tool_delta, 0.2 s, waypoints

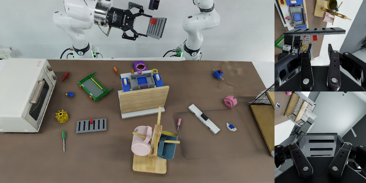R 57 420 632, 98 16 -15, 22 -81 55, 72. L 65 317 600, -20 82 -55, 18 -52 -84, 40. Camera 884, 2 81 58, 100 -2 0

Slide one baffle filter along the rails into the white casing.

R491514502496496500460 L499494499500501500499
